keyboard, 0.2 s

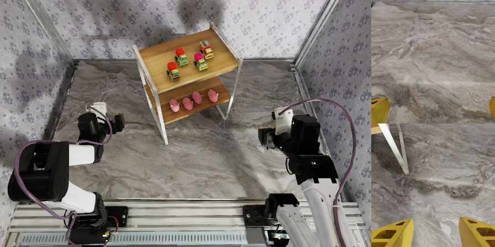R 280 664 360, -11 63 76, 99 -1 16, 40. L -328 783 490, -3 45 89, 100 -2 4, 93. Camera 852, 0 86 50, 100 1 0

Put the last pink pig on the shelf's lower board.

R> d30 r5 s8 k3 e1 l1
